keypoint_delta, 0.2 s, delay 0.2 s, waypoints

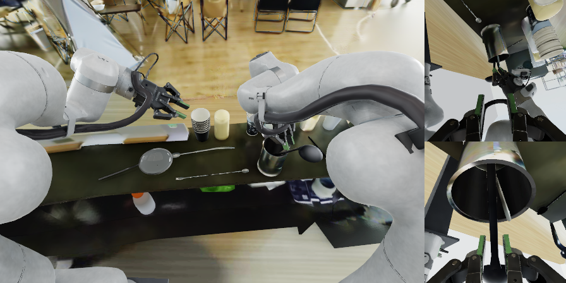R 271 666 501, 39 85 -35, 69 -1 73, 28. L -110 532 549, 82 56 -7, 22 -21 95, 36. Camera 868, -2 79 61, 100 2 0

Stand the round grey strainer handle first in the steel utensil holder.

R559437508426519517441531513 L474505492486524487461542513
